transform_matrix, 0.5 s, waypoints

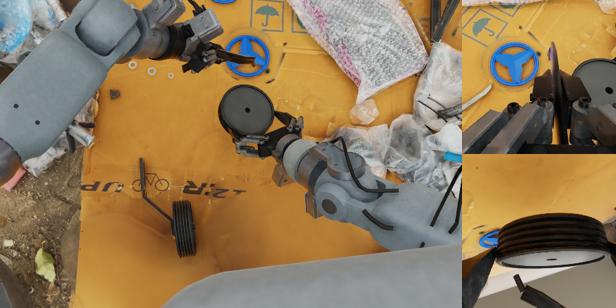R 446 -42 88, 67 41 -62, -31 91 27, 101. L 550 -9 167, 11 -63 -77, -95 -31 11, 7. Camera 98 38 1170, 25 -3 -97, -12 -99 0
right matrix: -0.676 -0.315 0.666 0.446 -0.015 0.910 0.415 -0.042 -0.737 0.270 -0.620 0.088; gripper: 0.101
left matrix: 0.305 -0.946 0.112 0.550 -0.717 -0.305 -0.627 -0.009 0.627 0.111 -0.771 0.167; gripper: 0.007

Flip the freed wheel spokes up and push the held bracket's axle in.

right matrix: -0.690 -0.476 0.546 0.416 -0.031 0.772 0.635 0.017 -0.723 0.421 -0.547 0.088; gripper: 0.087
left matrix: 0.305 -0.946 0.112 0.550 -0.716 -0.305 -0.628 -0.009 0.628 0.111 -0.770 0.167; gripper: 0.000
